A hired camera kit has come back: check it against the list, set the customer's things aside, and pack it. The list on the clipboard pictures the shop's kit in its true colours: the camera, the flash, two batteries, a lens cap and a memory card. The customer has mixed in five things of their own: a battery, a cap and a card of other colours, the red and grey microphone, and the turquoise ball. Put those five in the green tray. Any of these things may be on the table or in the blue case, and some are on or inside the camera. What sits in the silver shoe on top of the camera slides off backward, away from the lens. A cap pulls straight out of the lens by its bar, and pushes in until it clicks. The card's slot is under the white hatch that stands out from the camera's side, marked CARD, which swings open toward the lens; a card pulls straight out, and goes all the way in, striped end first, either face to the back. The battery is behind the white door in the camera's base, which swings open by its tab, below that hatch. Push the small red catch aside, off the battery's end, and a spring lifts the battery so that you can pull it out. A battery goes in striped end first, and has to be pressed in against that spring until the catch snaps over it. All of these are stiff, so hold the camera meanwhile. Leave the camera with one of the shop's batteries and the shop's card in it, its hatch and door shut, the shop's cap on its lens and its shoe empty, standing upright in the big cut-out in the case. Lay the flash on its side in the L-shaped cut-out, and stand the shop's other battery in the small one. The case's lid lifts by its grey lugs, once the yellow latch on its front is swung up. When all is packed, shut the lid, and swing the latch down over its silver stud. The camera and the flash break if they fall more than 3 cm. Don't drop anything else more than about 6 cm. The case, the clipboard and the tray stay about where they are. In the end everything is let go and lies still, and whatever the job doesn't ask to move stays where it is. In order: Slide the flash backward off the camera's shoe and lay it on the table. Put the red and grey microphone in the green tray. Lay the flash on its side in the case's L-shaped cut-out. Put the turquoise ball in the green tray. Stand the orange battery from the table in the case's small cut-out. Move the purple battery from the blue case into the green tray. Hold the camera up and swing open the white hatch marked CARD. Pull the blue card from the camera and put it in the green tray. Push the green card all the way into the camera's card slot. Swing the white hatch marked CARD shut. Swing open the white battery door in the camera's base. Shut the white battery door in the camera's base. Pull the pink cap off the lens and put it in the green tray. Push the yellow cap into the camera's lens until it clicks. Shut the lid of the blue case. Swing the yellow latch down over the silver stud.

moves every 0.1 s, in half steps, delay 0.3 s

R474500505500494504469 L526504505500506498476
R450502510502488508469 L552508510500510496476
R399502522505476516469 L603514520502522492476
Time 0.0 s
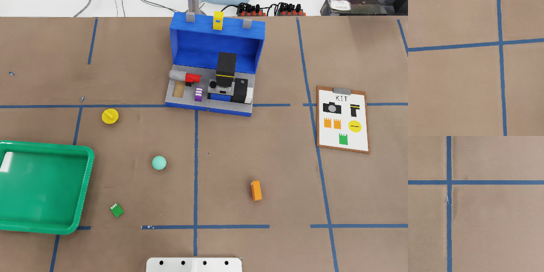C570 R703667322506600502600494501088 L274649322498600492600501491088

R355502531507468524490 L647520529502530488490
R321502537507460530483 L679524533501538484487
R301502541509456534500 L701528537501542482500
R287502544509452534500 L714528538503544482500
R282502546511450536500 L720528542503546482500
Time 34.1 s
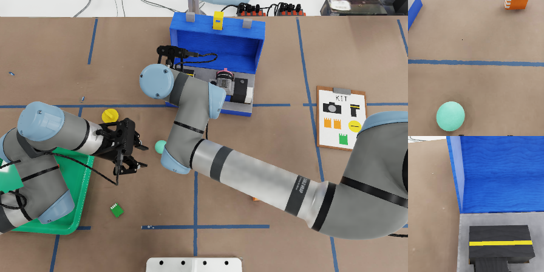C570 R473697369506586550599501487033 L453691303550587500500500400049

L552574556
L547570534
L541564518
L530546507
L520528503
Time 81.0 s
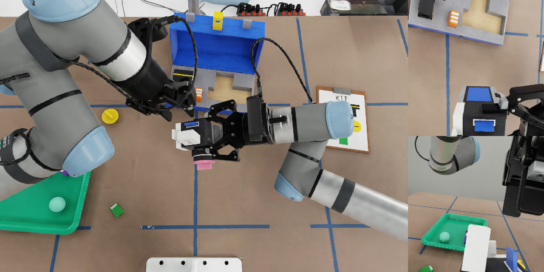C570 R488650306406533502497485599061 L484634311541591492591459499053

hold
L508516498500500502490
L516534497500500502490
L522548497500498502490
L526556495
L524554495
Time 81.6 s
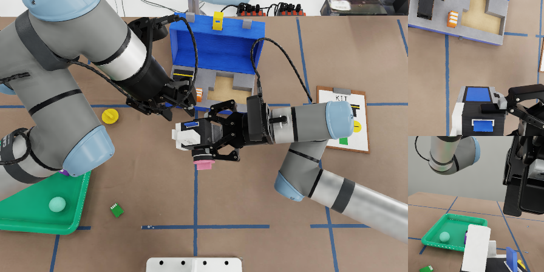C570 R488650306406533502497485599061 L484634311541591492591459499053

L522552493
L516538495
L510528496
L506518498
L502512498
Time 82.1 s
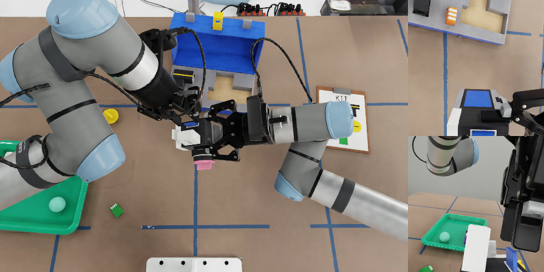C570 R488650306406533502497485599061 L487641310541591493591459499042

L500508498
L500506498
L500506498
L498506498
L498504498
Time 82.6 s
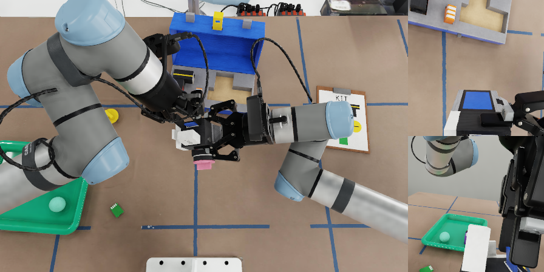C570 R488650306406533502497485599061 L488643310541591493591459499042

L498504500
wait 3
L498500500500500500460
L498500500500500500460
L500500500500500500460
hold
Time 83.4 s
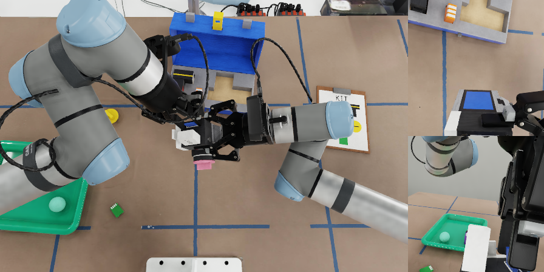C570 R488650306406533502497485599061 L488644310541591493591459500042

L500500500500502500468
L500500500500500500475
L500500500500500500475
L500500500500500500475
hold
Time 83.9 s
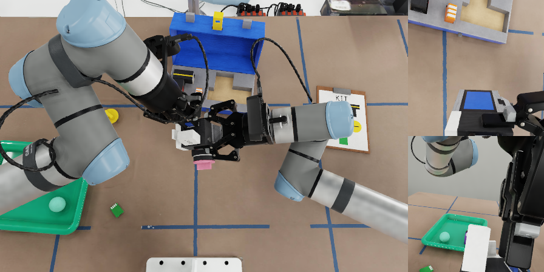C570 R488650306406533502497485599061 L488644310540591493591459499026

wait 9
L496488498
L490478496
L486466495
L480456495
L462436493
L442420492
R500502502512496500490 L401454480500500506490
R502500502524490499490 L367494467500500510490
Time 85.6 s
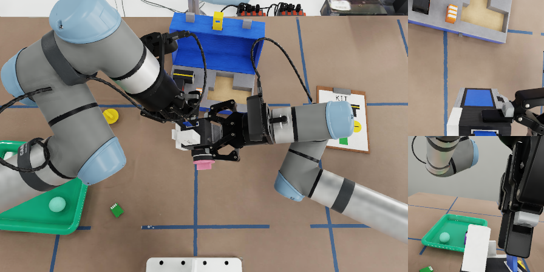C570 R488650306406533502497485599061 L487641309540591493591459499026

R502500504542482500490 L340536454503500514490
R504498506556474500490 L324566447503500518490
R506496510572468499490 L316582443505498520490
R506494512582462499490 L312590439503498520490
R507494514592458501490 L312594437503498520490
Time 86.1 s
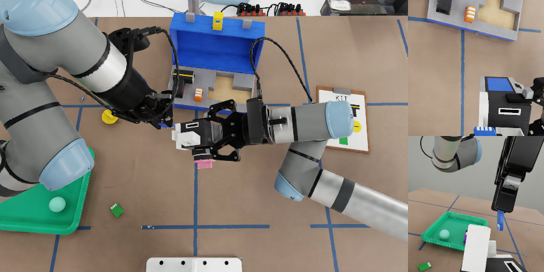C570 R488650306406533501492474596061 L469638305536593493593463499026

R507494516598456500490 L312596437503500520490
R507492516602454500490 L311596435505500520490
R507492518604454500490 L309596435505500520490
R507490518604454500490 L309594435505500518490
R507490518602454500490 L310594437505498518490
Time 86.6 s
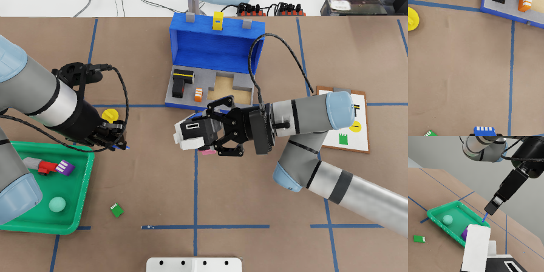C570 R489649308406534497476439576061 L444651297527596494596473500026

R507490516596458500490 L312594437505498518490
R507490516590460501490 L312594437503498520490
R505490514578464499490 L312596437503498520490
R504492512568470499490 L310596437503500520490
R502494510548478500490 L310596437505500520490
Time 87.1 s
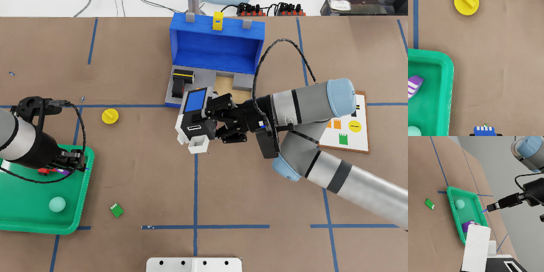C570 R489648310407536493463411527061 L415666288518598497598482500026

R502494506532486501490 L308598437505500520490
R500494504518492501490 L314598439505498518490
R500496502510496500490 L320598441505498518490
L360598455503498514490
L399596468502500510490
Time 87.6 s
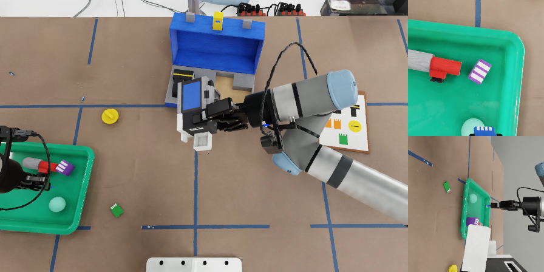C570 R490647312408539492462408493061 L387681278507600499600493500026

L439588480500500506490
L466580489
L482558495
L494538498
L500520500
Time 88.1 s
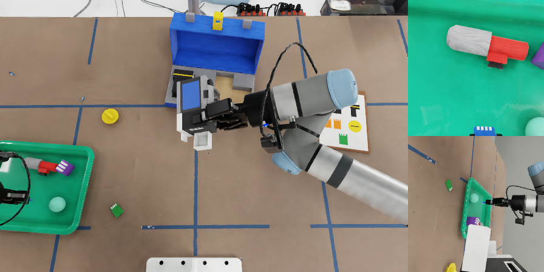C570 R490647312408539492462408489061 L367695272501600500600499500026

L502510500
L502504500
hold
hold
hold
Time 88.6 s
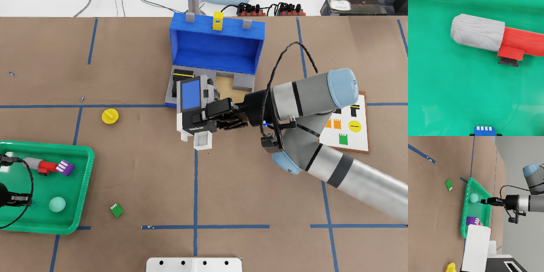C570 R490647312408539492462408489061 L365701271500600500600500500026

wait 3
L502500502500500500516
L502500502500500500516
L502500502500500500516
L500500500500500500516
L498500500500500500515
hold
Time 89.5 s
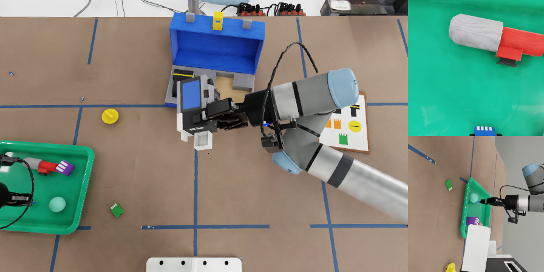C570 R490647312408539492462408489061 L366701271500600500600500500026

hold
hold
hold
hold
hold
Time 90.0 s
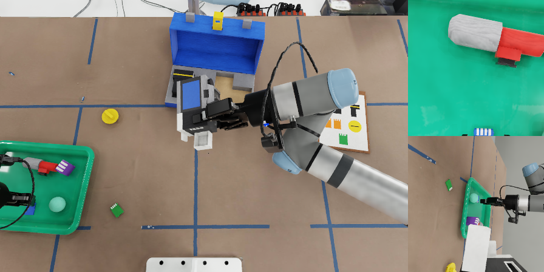C570 R490647312408539492462408489061 L366701271501600500600499500042

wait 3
L500474500
L500448500
L540432497500488500500
L578424491500476500500
L628444485500460500500
L667464482500448500500
L697484479500440500500
L713496476500436500500
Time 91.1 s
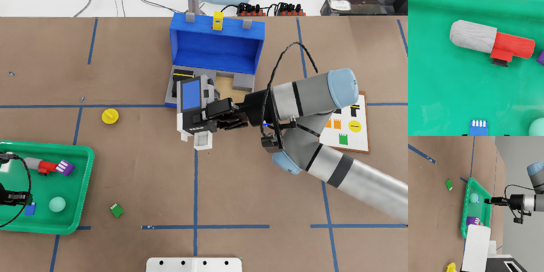C570 R490647312408539492462408489061 L369694271500600500600500504042

L721502474500432500500
L725504474500432500500
L723506474500432500500
L721506474500432500500
L687506477500442500500
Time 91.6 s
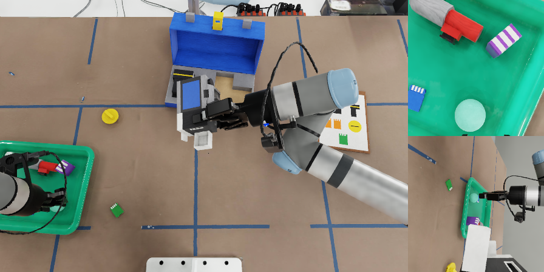C570 R490647312408539492462408489061 L397692268500600500594500534042

L655504480500454500500
L606502486500468500500
L566500490500482500500
L536500495500490500500
L520500495
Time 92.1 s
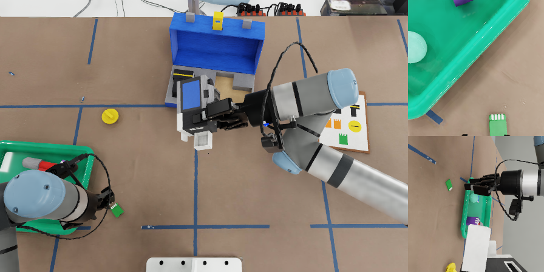C570 R490647312408539492462408489061 L426693265500600500578500562042

L512500498
L508500498
L506500498
L504498498
L504498498
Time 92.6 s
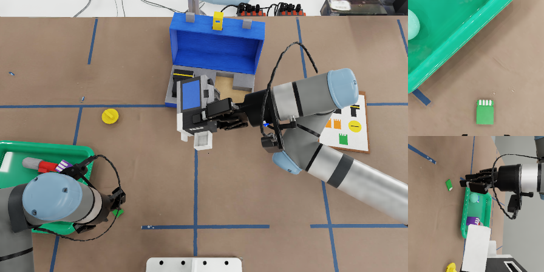C570 R490647312408539492462408489061 L432693264500600500574500567042

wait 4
L504524502500500498493
L502548502500500498493
L502572504500498498493
L500586502
L500582502
L498574502
L498554502
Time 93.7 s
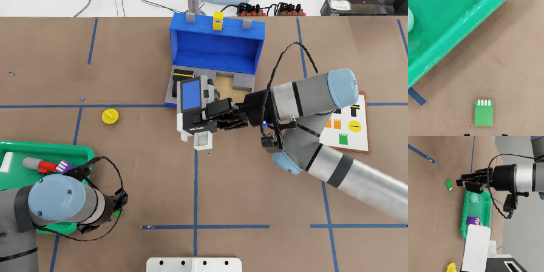C570 R490647312408539492462408489061 L433698264500600500574500567036

L498536500
L498520500
L498512500
L498506500
L498504500
